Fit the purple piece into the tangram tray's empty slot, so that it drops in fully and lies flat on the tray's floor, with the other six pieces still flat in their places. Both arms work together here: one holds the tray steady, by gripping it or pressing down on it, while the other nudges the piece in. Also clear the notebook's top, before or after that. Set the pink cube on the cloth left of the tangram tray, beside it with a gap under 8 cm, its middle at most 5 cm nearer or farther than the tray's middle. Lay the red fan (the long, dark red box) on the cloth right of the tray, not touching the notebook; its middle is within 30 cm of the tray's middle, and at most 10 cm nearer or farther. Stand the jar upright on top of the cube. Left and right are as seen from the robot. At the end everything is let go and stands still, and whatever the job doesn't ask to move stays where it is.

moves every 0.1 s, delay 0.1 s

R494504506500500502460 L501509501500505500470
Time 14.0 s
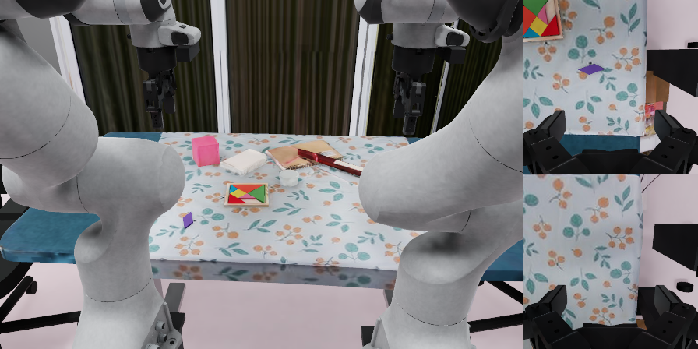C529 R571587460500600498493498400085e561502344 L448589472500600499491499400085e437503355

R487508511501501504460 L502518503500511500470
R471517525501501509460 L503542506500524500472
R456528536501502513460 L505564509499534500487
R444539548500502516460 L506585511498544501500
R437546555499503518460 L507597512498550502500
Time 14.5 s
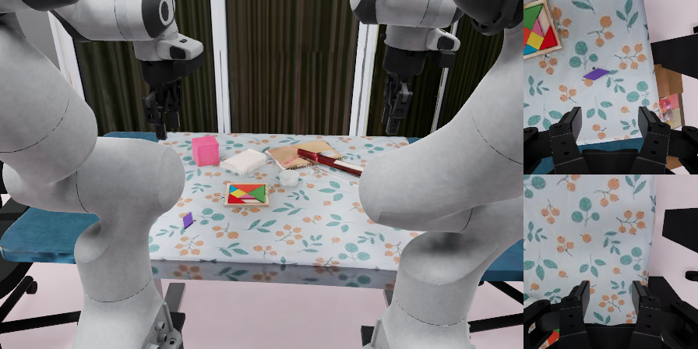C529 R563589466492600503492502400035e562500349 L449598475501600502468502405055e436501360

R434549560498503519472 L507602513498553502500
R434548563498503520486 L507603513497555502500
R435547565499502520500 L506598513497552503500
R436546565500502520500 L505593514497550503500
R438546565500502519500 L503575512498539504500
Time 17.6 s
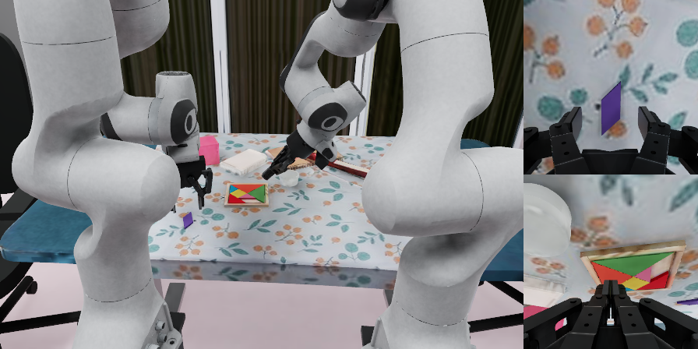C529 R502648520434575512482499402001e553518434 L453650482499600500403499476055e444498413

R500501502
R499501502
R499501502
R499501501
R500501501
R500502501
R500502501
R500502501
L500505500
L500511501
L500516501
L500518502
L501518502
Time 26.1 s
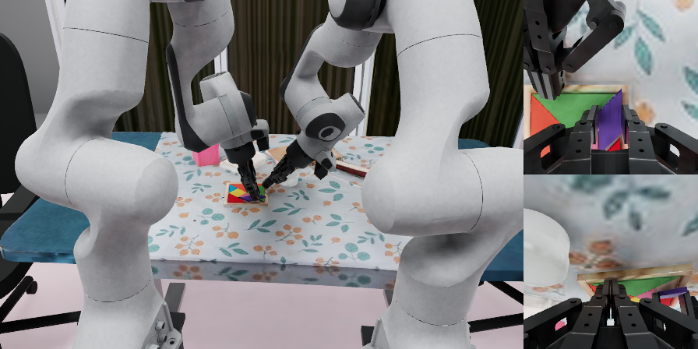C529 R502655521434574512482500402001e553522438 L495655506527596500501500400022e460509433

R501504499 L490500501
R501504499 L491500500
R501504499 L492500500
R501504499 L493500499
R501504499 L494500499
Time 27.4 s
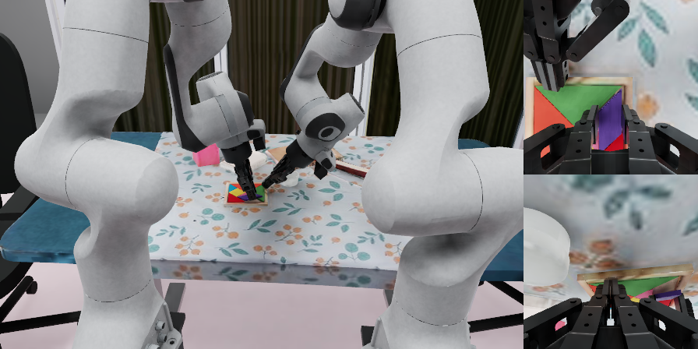C529 R502655521434574512482500402001e553523438 L492655507527596500501500400022e459509433

R501504498 L497500498
R501504498 L497500498
R501504498 L497500498
R501504498 L497499498
R501504498 L497499498
R501504498 L498499498
R501504498 L498500498
R501504498 L498500498
R501504498 L498499498
R501504498 L498499498
R501504498 L498499498500500500514
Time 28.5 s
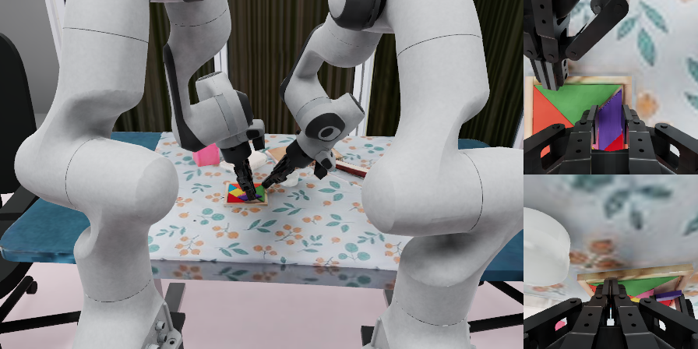C529 R502655521434574512482500402001e553523438 L492655507527596500500500400022e459509433

R501504498 L498499498500500500512
R501504498 L498498498500500500512
R501504498 L499498498500500500506
R501504498 L502496499
R501504498 L505496499
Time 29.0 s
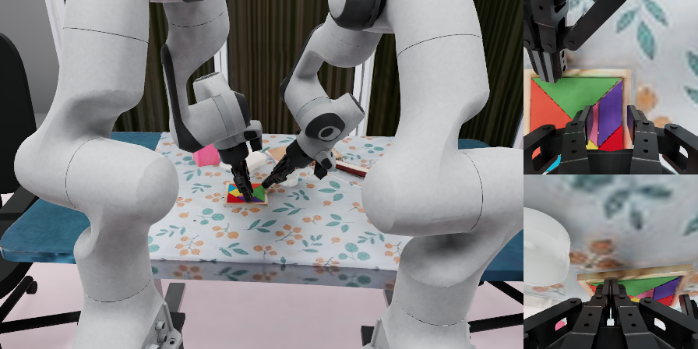C529 R502655521434574512482500402001e553523438 L490656507527596500501499400034e459509434

R501504498 L506495499
R501504498 L506495499
R501504498 L506495499
R501504498 L506495499
R501504498 L506495499
R501504498 L506495499
R501504498 L506495499
R501504498 L506495500
R501504498 L505495500
R501504498 L503496501
R501504498 L502496501
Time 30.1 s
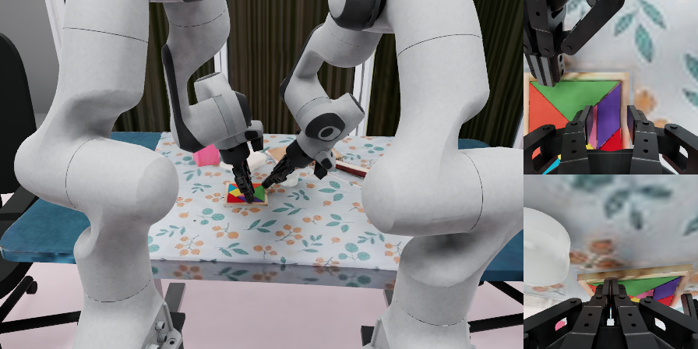C529 R502655521434574512482500402001e553523438 L491656506527596499500499400034e459509434

R501504498 L501496501
R501504498 L501496501
R501504498 L501496501
R501504498 L501496501
R501504498 L501497501
R501504498 L501498500
R501504498
R501504498
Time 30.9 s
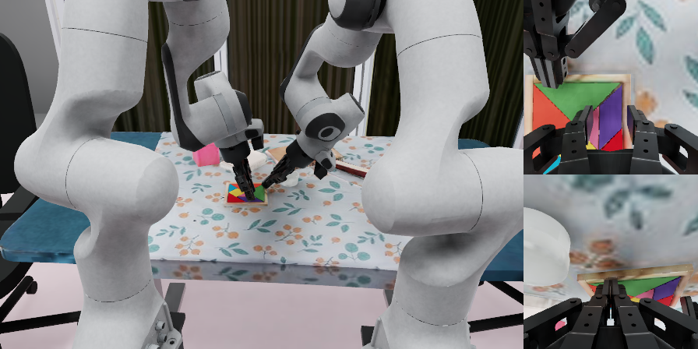C529 R502655521434574512482500402001e553523438 L492655507527596500500500400034e459509433

R501504498
R501504498 L500501499500500500469
R501504498 L501502500500500500469
R501504498 L500503500500500500470
R501504498 L500504500500500500486
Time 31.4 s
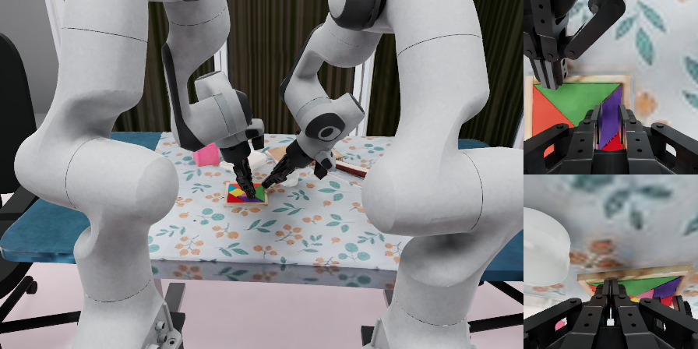C529 R502655521434574512482500402001e553523438 L492655507527596500500500400003e459509433

R501504498 L500505500
R501504498 L500507500
R501504498 L500508500
R501504498 L499509501
R501504498 L498509501
R501504498 L498509501
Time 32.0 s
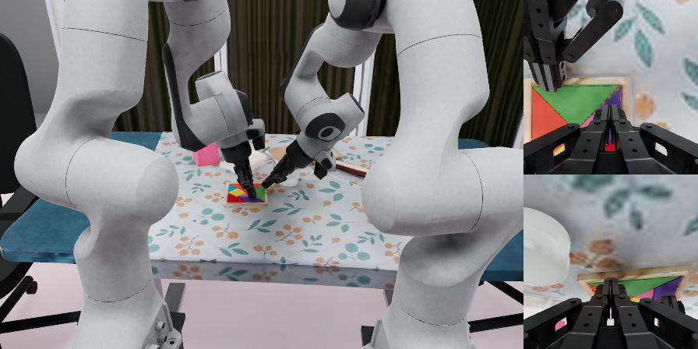C529 R502655521434574512482500402001e553523438 L493655507528596500499500400003e459509433

R501504498 L498509501
R501504498 L498509501
R501504498 L498509501
R501504498 L498507502
R501504498 L498504503
R501504498 L498503503
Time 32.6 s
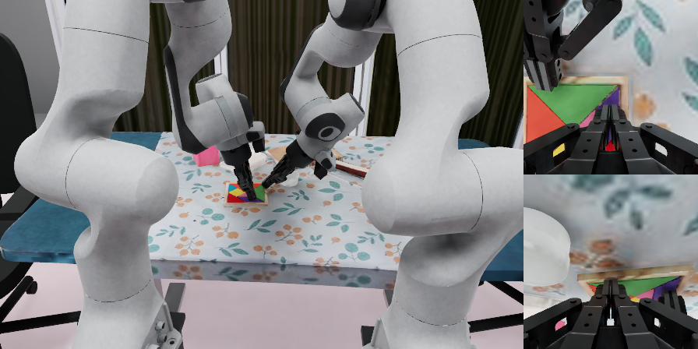C529 R502655521434574512482500402001e553523438 L492656506527596500500500400003e459510434

R501504498 L498503503
R501504498 L498503503
R501504498 L499503503
R501504498 L499503503
R501504498 L499503503
R501504498 L499503503
R501504498 L499503503
R501504498 L499503503
R501504498 L499503502
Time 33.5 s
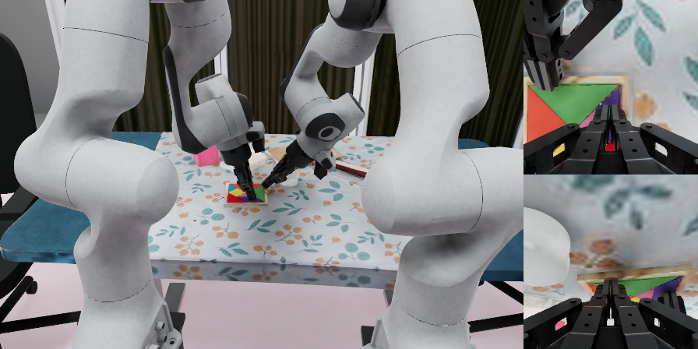C529 R502655521434574512482500402001e553523438 L492656506528596500500500400003e459510434

R501504498 L499503502
R501504498 L499503502
R501496498 L499495502
R501488498 L499486502
R503470499500500499540 L499469502500500501540
R504452499500500498540 L499452501500500501540
R522445508497504492540 L493437508500505502540
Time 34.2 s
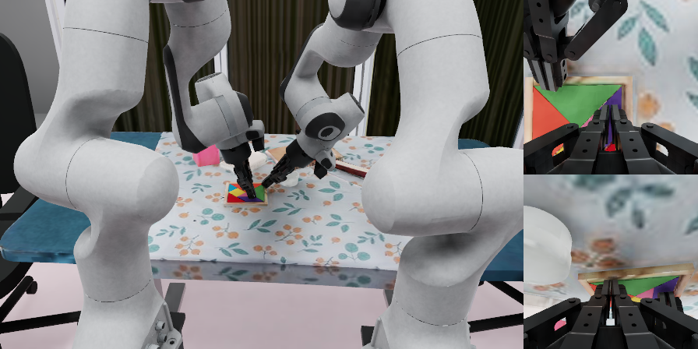C529 R502653522434574513482500402015e553521437 L492654508527596501499501400017e458509433

R541442515494508487540 L488427513500510503540
R562457522491512480540 L475439530501520505540
R573474526490514476532 L465457546502528507540
R577490529489516474521 L456476559503535509531
R576499532488517474509 L451491567504539511518
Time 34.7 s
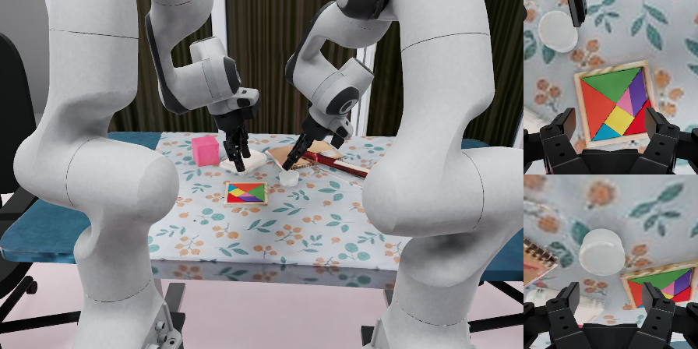C529 R521643531451587513470497404065e554517434 L486636520524597499478505403072e454506429

R575504535488517473500 L450500573504540512506
R575506537487517473500 L451504575503541513500
R570507537488516475500 L452503577503541513500
R567505536489515476500 L452499578503541514500
R552502529491512480500 L455496574504538513500
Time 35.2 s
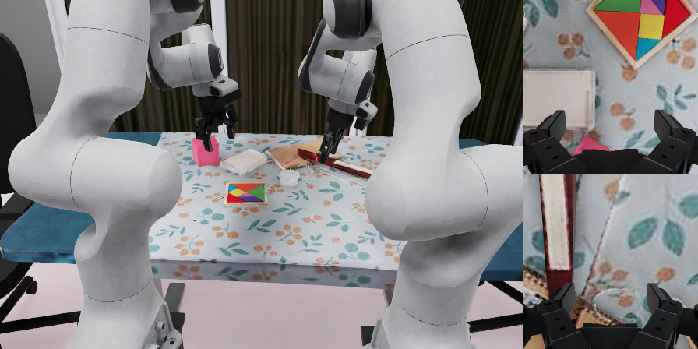C529 R550646544483598507451498413070e551524439 L468637547513599498431508428085e452516444

R540498522493510484500 L458493569504535513500
R524493513495507489500 L469497551502526510500
R513489506496505492500 L479500534501518508500
R508486500497504494500 L488498518499510507500
R506484498498503495500 L493494507499505506500
